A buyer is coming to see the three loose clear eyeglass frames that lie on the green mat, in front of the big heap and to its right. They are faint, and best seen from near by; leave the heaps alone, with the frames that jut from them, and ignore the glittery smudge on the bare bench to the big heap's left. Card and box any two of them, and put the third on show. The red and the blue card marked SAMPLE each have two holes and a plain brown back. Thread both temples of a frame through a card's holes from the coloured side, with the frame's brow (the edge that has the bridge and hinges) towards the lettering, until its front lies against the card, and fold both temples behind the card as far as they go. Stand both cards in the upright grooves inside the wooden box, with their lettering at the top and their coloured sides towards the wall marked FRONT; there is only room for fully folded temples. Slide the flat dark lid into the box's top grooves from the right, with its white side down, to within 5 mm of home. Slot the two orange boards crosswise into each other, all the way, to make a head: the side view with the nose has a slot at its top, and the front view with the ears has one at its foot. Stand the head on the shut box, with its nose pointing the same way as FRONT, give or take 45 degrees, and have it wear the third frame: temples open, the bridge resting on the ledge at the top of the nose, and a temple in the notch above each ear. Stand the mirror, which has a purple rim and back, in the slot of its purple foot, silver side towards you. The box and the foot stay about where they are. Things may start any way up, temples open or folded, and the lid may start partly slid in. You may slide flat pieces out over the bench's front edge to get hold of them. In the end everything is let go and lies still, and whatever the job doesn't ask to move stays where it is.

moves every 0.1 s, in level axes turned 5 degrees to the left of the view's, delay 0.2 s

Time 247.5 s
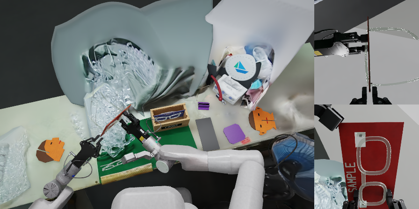C554 R482582333435480573548414520046e600574271 L460576309573471562431474568009e384563202

L496502497e504506491
L495501498
L496501499
L498501499
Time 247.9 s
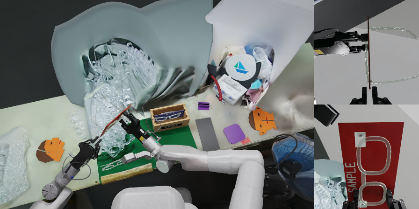C554 R482582333435480573548414520046e600574271 L459577308573471562431474568009e385564200

hold
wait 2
R501489500497494503490
R501479499493489506490
R505472502493488507490
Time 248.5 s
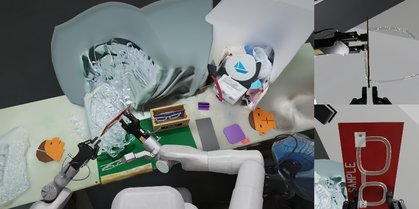C554 R481581333432481571549416524046e602573270 L459577308572471562431474568009e385564200

R505472501493488507490
R506472502493488507490
R505472501493488507490
R504483502496494503490
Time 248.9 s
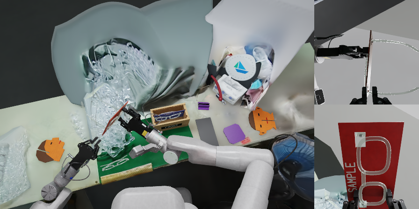C554 R482571332422481559551426543046e607568270 L459577308572471562431474568009e385564200

R503493502
hold
hold
hold
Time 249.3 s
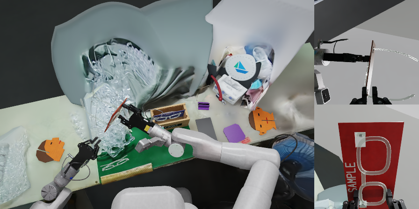C554 R483566333419480556551429549046e609565269 L459577308572471562431474568009e385565200

hold
L500485502503500496500e501503501
L497446503510499484500e503511502
L491402500518498471500e506521505
L483378489524499464500e509528509
L474380477525501463500e510530513
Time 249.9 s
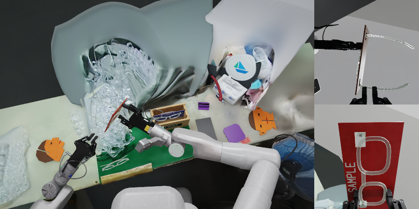C554 R483566333419481556551429549046e610565269 L456557309562448559425482563009e387569201

L471403472522503468500e509526514
L480440477515503479500e506517511
L493476489506501491500e503508506
L499494497
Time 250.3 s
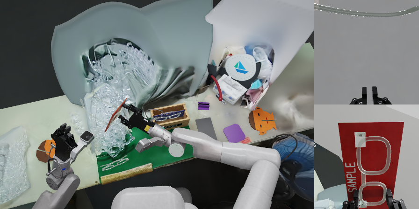C554 R483566333419481556551429549046e610565269 L445518299531412537421499562009e390577205

hold
hold
hold
L508506505500501507500e495492503
